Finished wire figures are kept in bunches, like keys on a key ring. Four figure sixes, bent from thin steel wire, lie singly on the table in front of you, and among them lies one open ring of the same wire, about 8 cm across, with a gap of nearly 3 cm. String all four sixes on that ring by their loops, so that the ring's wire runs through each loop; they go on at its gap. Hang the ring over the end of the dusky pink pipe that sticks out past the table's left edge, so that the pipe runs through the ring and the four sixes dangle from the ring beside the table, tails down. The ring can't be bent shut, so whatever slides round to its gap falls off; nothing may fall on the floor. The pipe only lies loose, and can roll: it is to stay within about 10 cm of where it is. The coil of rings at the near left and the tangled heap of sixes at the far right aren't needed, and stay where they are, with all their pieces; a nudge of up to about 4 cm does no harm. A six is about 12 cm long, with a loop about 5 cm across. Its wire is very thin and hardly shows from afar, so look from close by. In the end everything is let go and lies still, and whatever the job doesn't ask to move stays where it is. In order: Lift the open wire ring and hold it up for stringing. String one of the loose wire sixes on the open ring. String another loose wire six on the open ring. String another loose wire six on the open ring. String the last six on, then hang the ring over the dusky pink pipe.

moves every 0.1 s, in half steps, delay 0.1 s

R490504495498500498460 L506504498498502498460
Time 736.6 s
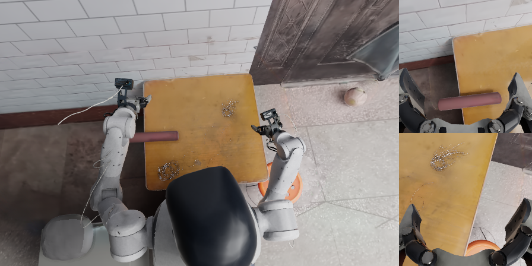C572 R579789358472560575593499536127e575783243 L429743372504556583600502494126e403753261

R477508489496498498460 L512508495496506496460
R453516479490496497460 L524516491492512492460
R440522471488496493460e511498479 L529522486489514489460e482488493
R449514479492494494460e523496479 L522518491491510490460e475484491
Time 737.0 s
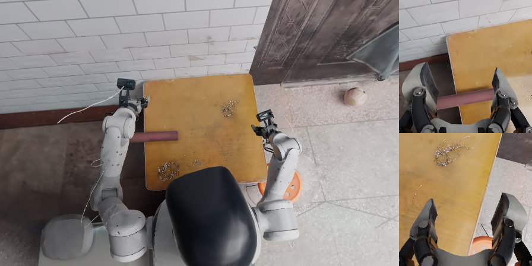C572 R573791356473564572593499536077e574783241 L433744371511559580599497488077e403753261

R451518475490494493460 L516518491492510494460
R442520471488494493462 L527522486491516490476
R428522468486492495475e508498492 L533526484489518489489
R449516479490496497488e522496495 L522520491491510490500e482486497
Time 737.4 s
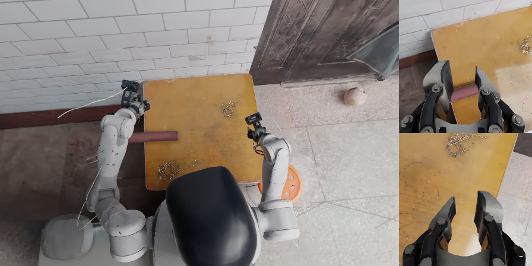C572 R563795350474571565592498539023e576782239 L438748368523562575597489478031e400751260

R451516477492494492500 L522518491491510490500e476480497
R442520471488494493500 L523522487490516493500
R428522468486494493500 L533526484487518489500
R449514479492496496500e516496507 L522518491490512493500
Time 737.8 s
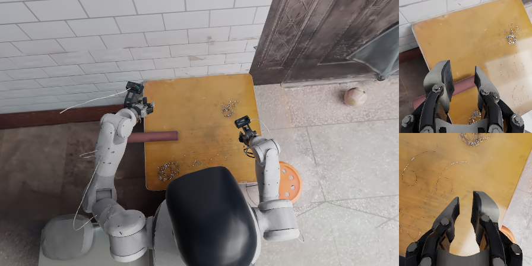C572 R552799345476578558591496542016e577782238 L444752366536565567593480469030e398749259

R447512479492494496500e525496511 L524518491492512492500e486486503
R444520473487494491500 L531520488489514489500e484484501
R428520470486492493500 L529530484487516489500
R447514479492494496500 L522520491492512492500
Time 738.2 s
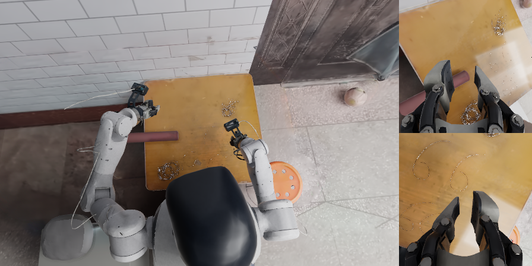C572 R542803340478583551589496545016e579782241 L450756363547567558588471462030e397748260

R449514479492494496500e562484543 L524520491492512492500
R442520473488496495500e615462582 L533522486489516489500e492488506
R440522471487492489500 L535526484487518487500e490484509
R457516480491492490500 L517522489490512495500
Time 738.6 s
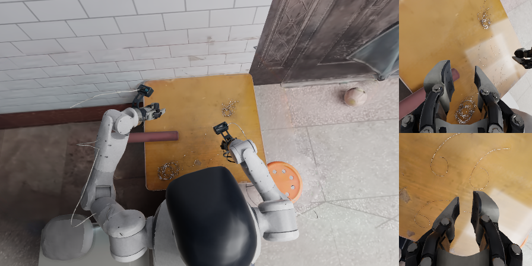C572 R529807334480588542588498547016e590777253 L457761360560566546579460454030e397747261

R455516480491492490500e539456586 L522520491490512493500
R445520475489494491500e530446603 L531520486489516489500
R438520473489492489500 L535526484487516487500e503492512
R457514482492494492500 L525520489492510492500e493486510
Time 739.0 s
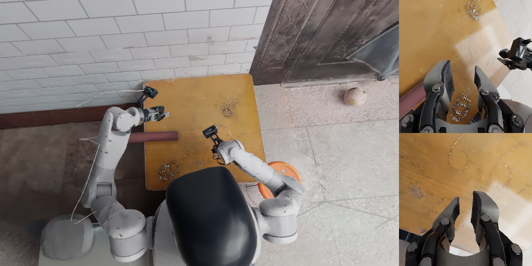C572 R520810329483592535586497550016e596769268 L462764357567565536572452450030e398747263

R457514482492494492500 L520522491492512494500
R445518475488494493500 L529522486489516491500
R434520472487492491500 L535526486487518487500
R457514484494496492500 L526518491491512490500e503488516
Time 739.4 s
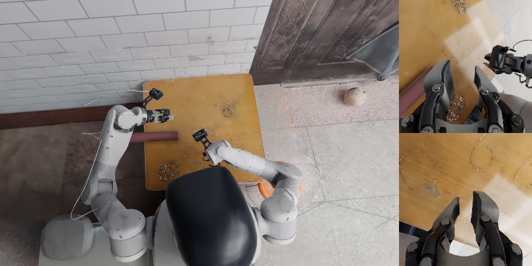C572 R509814324486595526584498554016e592763282 L468768354575562525564445446030e399745266

R457516484494496492500 L524520491490512493500e499484516
R447520475488496493500 L525524487490516493500
R434520472486492493500 L535528484487516489500
R457514482492496494500 L525520489489512491500
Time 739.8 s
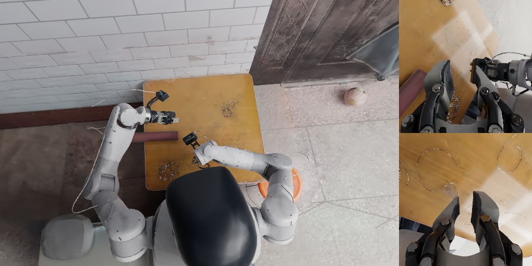C572 R499817319490598519582498557016e582759291 L474772352581558512554436444030e401744269

R457518482492496492500 L525520489489512491500e507486522
R449524475487496491500e435482528 L531520488489516489500e510482528
R445524475488496493500 L527528486490516493500
R463518488494496494500 L522520491492510494500
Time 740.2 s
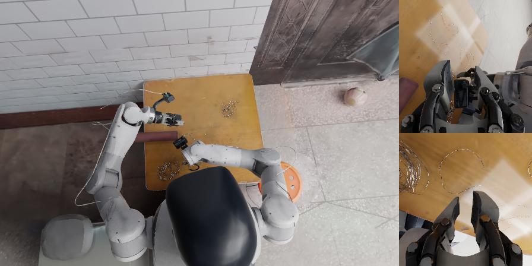C572 R488821314494599510581499559016e570757296 L480775349586551499542429444030e404743274

R471518488494496494500 L520514493494508494500
R475520487492498494500e463480516 L518512493494510492500e509484520
R477518487492498496500e469476518 L518512493494508494500e505478522
R486512501498498496500 L508516496494506500500
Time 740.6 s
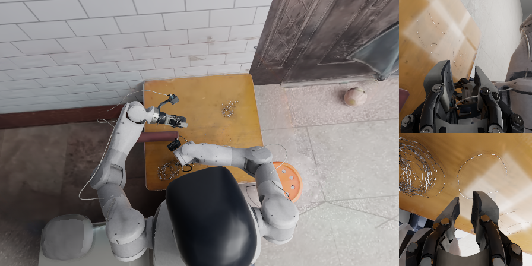C572 R482825311497600504579500561016e562756298 L484778347588546491534424445030e408742277

R488510497 L506512496496504498500
R490510495498498496500 L508506496498504496500
R492512492496498496500e483482511 L508506496498504496500e501484512
R494514492e485478513 L510506495496504498500e499478516
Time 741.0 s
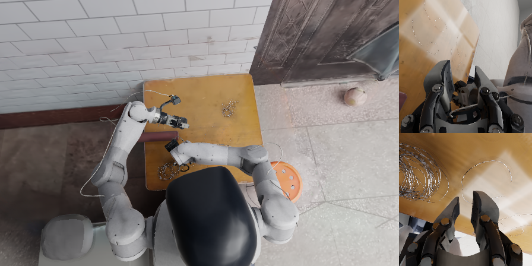C572 R480827310498600502579500562016e558754299 L486779346589544487531422446030e409741280

R498512506500500498500 L504512496496504502500
R498512502498498498500 L504508498498504500500
R496506498 L504504500
R498502496e494492504
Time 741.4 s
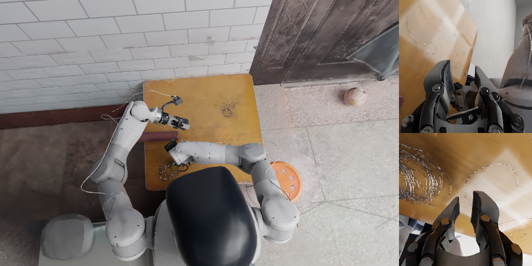C572 R479829310500600501578500562016e556751300 L487780346589543484529421446030e410738282

R500502496
hold
hold
hold
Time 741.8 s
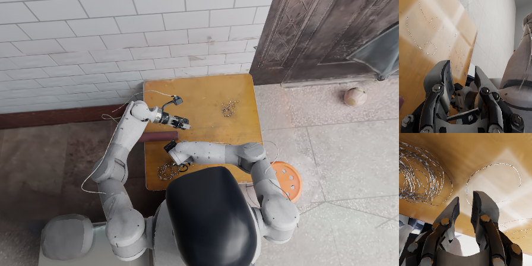C572 R479829310500600500578500563016e555751300 L487780346589543484529421446030e410738282

R502508502
R504518502
R504520500
R504516498
R502512498e496490506
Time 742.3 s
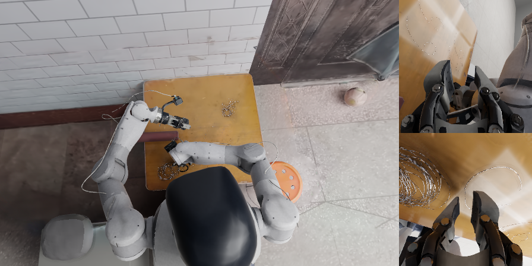C572 R479832310499600500578500563016e555751300 L487780346589543484529421446030e410738282

R502512498e494488508
R502508504
R502508502
R502508500500500498484
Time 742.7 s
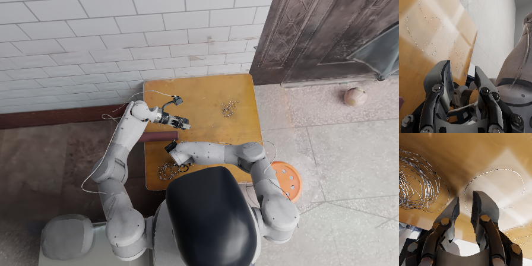C572 R479833310499600500578500563016e555750301 L487780346589543484529421446030e410738282

R502506500500500498484
R502506496500500500492
R502504496
R502504494
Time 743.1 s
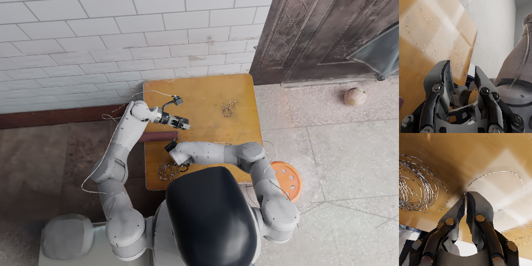C572 R479834311500600501578500562001e555750301 L487780346589543484529421446030e410738282

R502504494
R502486496
R502474496
R506460504504494500500
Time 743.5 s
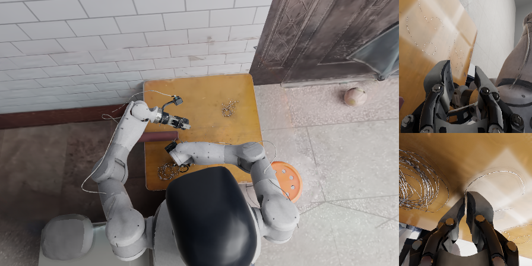C572 R479832310500600500578500562001e555750301 L487780346589543484529421446030e410738282

R515454509508490502500
R529450516516482501500
R539450520520476501500e546446530
R545450520524470503500e554438529
